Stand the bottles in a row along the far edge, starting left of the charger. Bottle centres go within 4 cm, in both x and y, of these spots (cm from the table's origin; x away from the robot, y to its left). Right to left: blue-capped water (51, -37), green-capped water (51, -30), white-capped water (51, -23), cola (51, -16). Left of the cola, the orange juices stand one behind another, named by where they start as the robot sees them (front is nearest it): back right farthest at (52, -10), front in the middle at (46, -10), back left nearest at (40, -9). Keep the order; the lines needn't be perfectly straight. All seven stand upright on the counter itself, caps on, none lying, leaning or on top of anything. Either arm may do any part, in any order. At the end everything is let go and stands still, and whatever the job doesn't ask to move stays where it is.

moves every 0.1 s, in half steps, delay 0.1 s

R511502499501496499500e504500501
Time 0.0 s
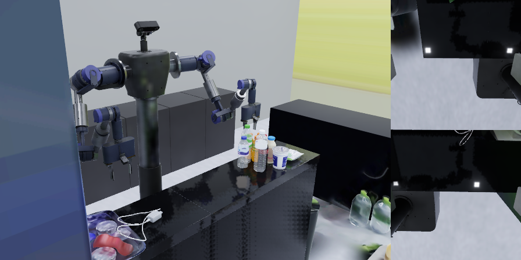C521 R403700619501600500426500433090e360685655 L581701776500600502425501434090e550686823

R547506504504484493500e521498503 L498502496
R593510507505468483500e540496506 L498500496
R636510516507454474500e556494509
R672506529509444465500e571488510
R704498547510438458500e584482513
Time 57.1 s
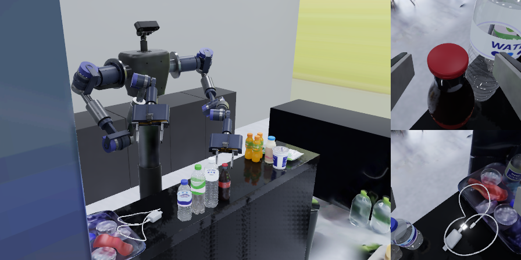C521 R444638576502557418400500498089e403668658 L524682607487550414401500515061e533650763

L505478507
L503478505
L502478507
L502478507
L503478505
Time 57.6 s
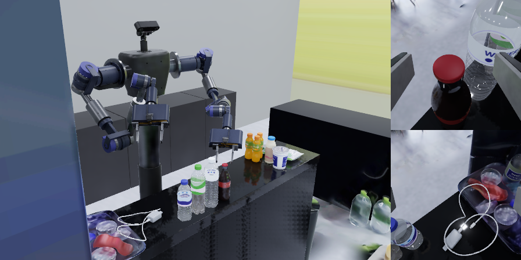C521 R444638576502557418400500498089e403668658 L524677609487550414401500515061e538649764

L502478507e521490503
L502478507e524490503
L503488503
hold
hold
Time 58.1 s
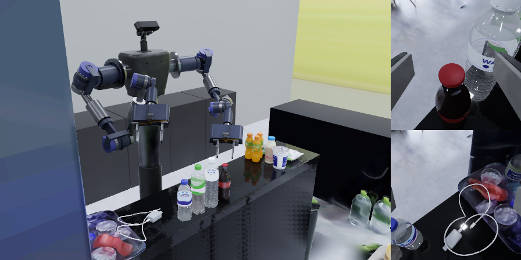C521 R444638576502557418400500498089e403668658 L525672610487550414401500515061e541649765

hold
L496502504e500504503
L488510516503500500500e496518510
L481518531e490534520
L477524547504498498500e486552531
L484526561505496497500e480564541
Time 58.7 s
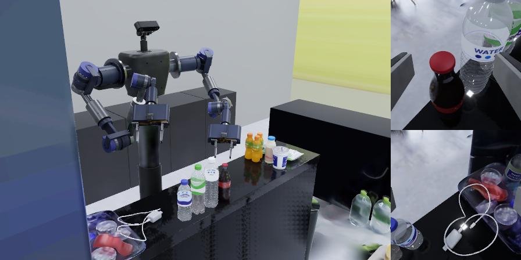C521 R444638576502557418400500498089e403668658 L522675617489552415401501514061e539656770

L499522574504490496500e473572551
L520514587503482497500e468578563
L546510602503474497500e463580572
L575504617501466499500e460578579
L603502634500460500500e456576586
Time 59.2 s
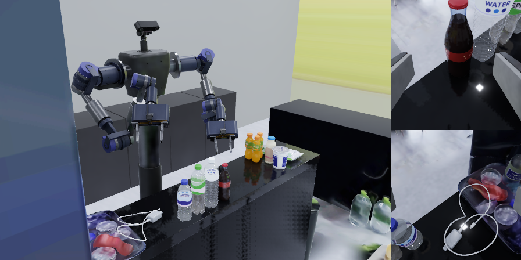C521 R444638576502557418400500498089e403668658 L529677639505554416400504497061e532673784

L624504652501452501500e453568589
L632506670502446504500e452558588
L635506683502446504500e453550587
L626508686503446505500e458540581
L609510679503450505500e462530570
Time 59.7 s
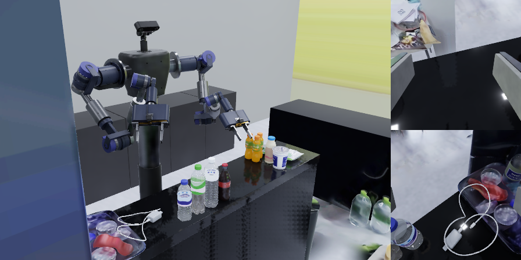C521 R444638576502557418400500498089e403668658 L567676689545555430416501446061e519689807

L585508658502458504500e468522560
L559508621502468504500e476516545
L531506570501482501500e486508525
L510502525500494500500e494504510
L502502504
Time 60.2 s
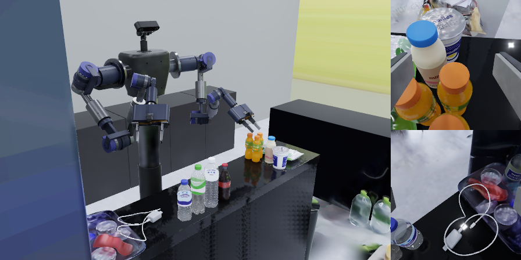C521 R444638576502557418400500498089e403668658 L581677715560557444431500427061e514693818

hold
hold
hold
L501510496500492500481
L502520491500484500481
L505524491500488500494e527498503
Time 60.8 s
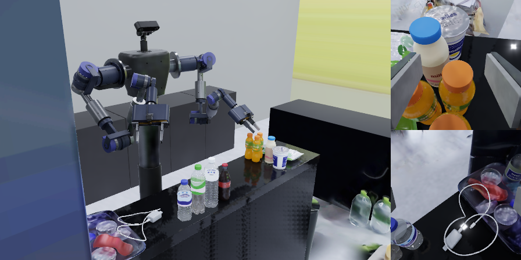C521 R444638576502557418400500498089e403668658 L581679715562557446435500424046e513693818

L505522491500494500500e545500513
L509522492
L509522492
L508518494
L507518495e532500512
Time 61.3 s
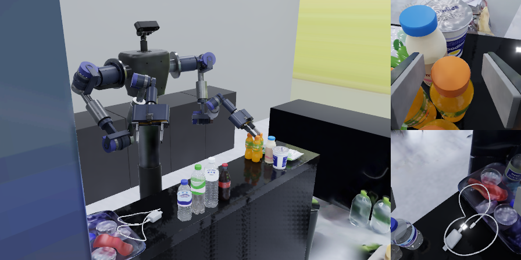C521 R444638576502557418400500498089e403668658 L582685712564557449438499421043e517693820

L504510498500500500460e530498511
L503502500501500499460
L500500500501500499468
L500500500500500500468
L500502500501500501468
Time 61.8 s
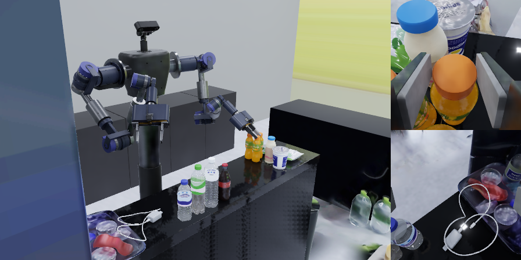C521 R444638576502557418400500498089e403668658 L584687712565557449438499421033e521693821

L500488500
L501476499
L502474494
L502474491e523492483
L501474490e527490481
